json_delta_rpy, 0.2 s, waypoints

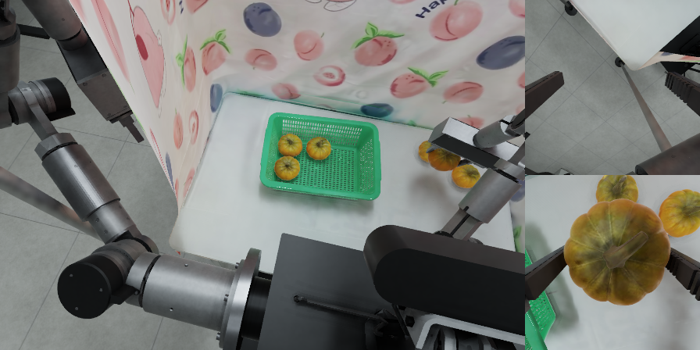R 499 -249 159, 31 -4 -95, -27 -96 -5, 77. L 263 469 421, 0 -4 -100, -69 -72 2, 92. Camera -19 142 890, 43 10 -90, 23 -97 0

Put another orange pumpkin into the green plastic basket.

{"right": {"position": {"x": 17.4, "y": 92.7, "z": 5.8}, "rotation": {"roll": -1.0, "pitch": -1.5, "yaw": 18.0}, "grip": 0.65}, "left": {"rotation": {"roll": 0.1, "pitch": 0.0, "yaw": 0.0}}}
